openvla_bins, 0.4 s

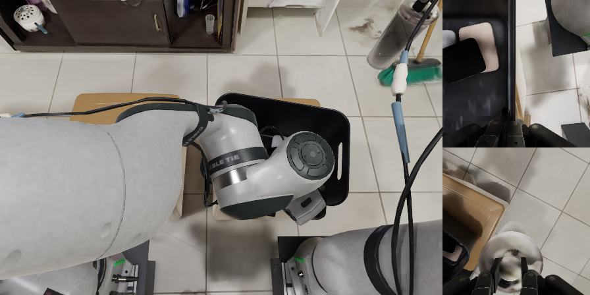R 447 -318 617, -3 39 92, 88 -43 22, 29. L 115 114 712, -1 30 95, -18 94 -30, 6. Camera 862, 3 -39 -92

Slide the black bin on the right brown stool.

116 132 135 128 128 128 0 128 128 128 128 128 128 0
